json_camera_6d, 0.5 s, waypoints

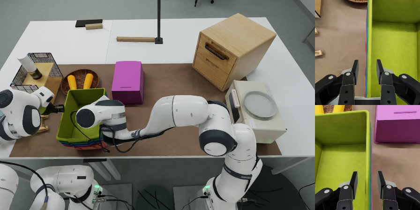R -302 21 991, -15 -7 99, 99 0 15, 35. L -524 31 979, 3 15 99, 99 -12 -2, 34. Camera 1078, 0 -56 -83
{"right": {"position": [-0.302, 0.021, 0.991], "rotation": [0.008, -0.997, -0.071, 0.989, -0.002, 0.150], "gripper": 0.035}, "left": {"position": [-0.524, 0.031, 0.979], "rotation": [-0.116, -0.981, 0.158, 0.993, -0.119, -0.015], "gripper": 0.034}}

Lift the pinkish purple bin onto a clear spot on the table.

{"right": {"position": [-0.191, -0.015, 0.939], "rotation": [0.252, -0.966, 0.062, 0.935, 0.259, 0.241], "gripper": 0.025}, "left": {"position": [-0.492, -0.064, 0.990], "rotation": [-0.089, -0.930, 0.356, 0.996, -0.072, 0.059], "gripper": 0.025}}
